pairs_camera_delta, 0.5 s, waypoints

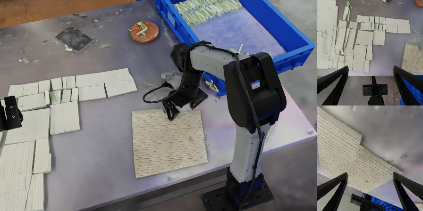R 78 20 886, -14 67 73, 78 -37 50, 98. L -362 37 579, -11 13 99, 96 -25 14, 98. Camera 813, 0 -54 -84

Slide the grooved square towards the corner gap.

R: position x=+42 y=-5 z=+19 rotation rx=+2.6 ry=+18.7 rz=+28.9 | L: position x=+0 y=+0 z=+0
